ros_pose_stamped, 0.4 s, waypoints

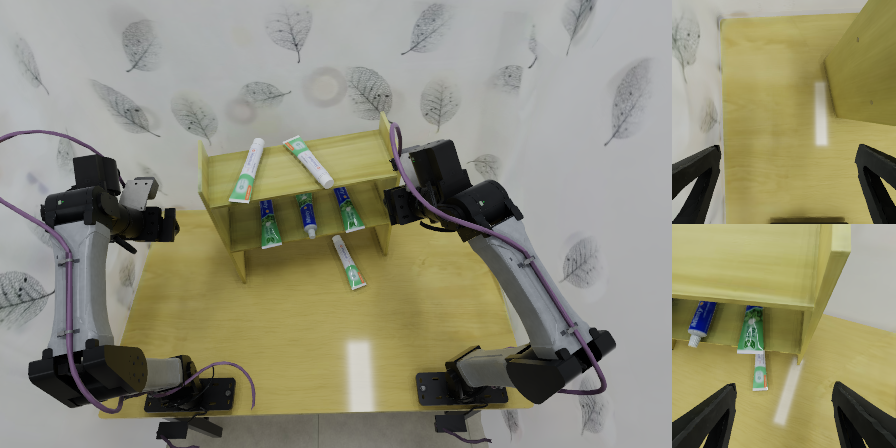R 295 -171 360, 66 25 -71, 32 -95 -3, 60. L 280 356 297, 46 0 -89, -2 -100 -1, 90. Camera -183 -42 959, 57 1 -82, -2 -100 -2
right_pose: {position: {x: 0.2952, y: -0.1707, z: 0.3599}, orientation: {x: -0.913, y: -0.147, z: -0.374, w: 0.075}}
right_gripper: {position: 0.0604}
left_pose: {position: {x: 0.2801, y: 0.3557, z: 0.2975}, orientation: {x: -0.972, y: 0.008, z: -0.235, w: 0.001}}
left_gripper: {position: 0.0896}

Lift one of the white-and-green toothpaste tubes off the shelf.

right_pose: {position: {x: 0.3074, y: -0.0700, z: 0.4007}, orientation: {x: -0.857, y: -0.209, z: -0.457, w: 0.114}}
right_gripper: {position: 0.0600}
